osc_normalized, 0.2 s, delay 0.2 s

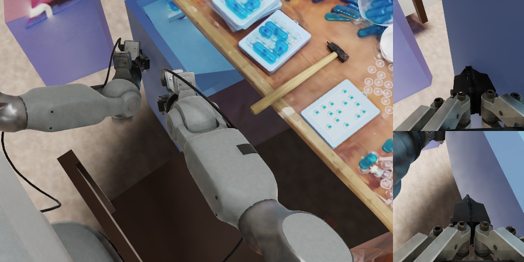R 433 246 -174, 23 56 -80, 91 -41 -3, 0. L 476 497 -300, 52 65 -55, 78 -62 0, 0. Camera 171 -198 777, 24 32 -92, 80 -60 0

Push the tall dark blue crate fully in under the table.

[-0.151, 0.036, -0.046, 0.002, 0.054, 0.043, 1.00, -0.143, 0.084, -0.101, 0.007, 0.065, 0.053, 1.00]
